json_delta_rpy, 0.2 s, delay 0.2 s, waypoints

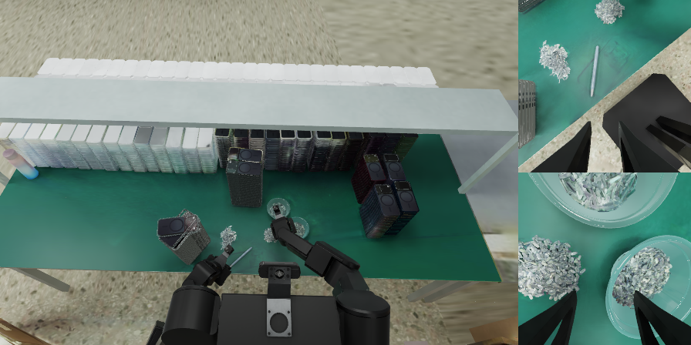R 460 -76 56, 25 -19 -95, 26 -93 26, 56. L 245 173 192, 40 -31 -86, -63 -78 -1, 27. Camera -108 48 1356, 57 0 -82, 2 -100 1

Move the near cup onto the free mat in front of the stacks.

{"right": {"position": {"x": 2.0, "y": -2.0, "z": -8.0}, "rotation": {"roll": 1.0, "pitch": 1.1, "yaw": -0.2}, "grip": 0.58}, "left": {"position": {"x": 0.6, "y": 0.3, "z": 0.0}, "rotation": {"roll": -0.2, "pitch": 0.0, "yaw": -0.4}, "grip": 0.28}}
